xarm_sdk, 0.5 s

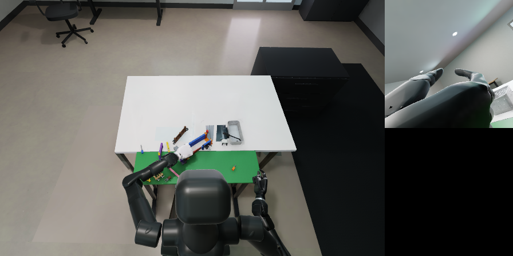R 315 -381 173, 75 25 61, 59 -66 -46, 19, tips 2 93 166, 2 132 184, -10 96 122, -27 101 119, -48 106 117. L 487 47 87, 40 7 -91, 39 -92 10, 14, tips -4 107 162, -3 143 171, 7 110 114, 24 113 115, 42 111 114. Camera -88 40 1249, 56 -3 -83, -4 -100 1
right.set_servo_cartesian([315.1, -380.7, 173.5, -37.2, -40.2, -112.0])
right.set_gripper_position(171)
right.move_thumb(2.4, 92.6, 165.8)
right.move_index(1.6, 132.0, 184.3)
right.move_middle(-10.4, 95.9, 121.6)
right.move_ring(-27.3, 101.2, 119.3)
right.move_little(-47.8, 105.9, 117.5)
left.set_servo_cartesian([487.0, 47.4, 86.9, 173.6, -23.0, 25.5])
left.set_gripper_position(123)
left.move_thumb(-4.1, 107.0, 162.0)
left.move_index(-2.9, 143.1, 170.7)
left.move_middle(6.6, 109.7, 114.2)
left.move_ring(24.3, 112.5, 115.4)
left.move_little(42.3, 110.6, 113.6)

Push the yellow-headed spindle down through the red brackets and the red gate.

right.set_servo_cartesian([315.1, -380.8, 173.5, -37.2, -40.2, -112.0])
right.set_gripper_position(210)
right.move_thumb(2.4, 92.7, 165.8)
right.move_index(1.5, 131.8, 184.2)
left.set_servo_cartesian([487.7, 47.1, 85.1, 173.2, -23.3, 25.6])
left.set_gripper_position(0)
left.move_thumb(-4.2, 106.4, 162.2)
left.move_index(-2.9, 142.5, 170.5)
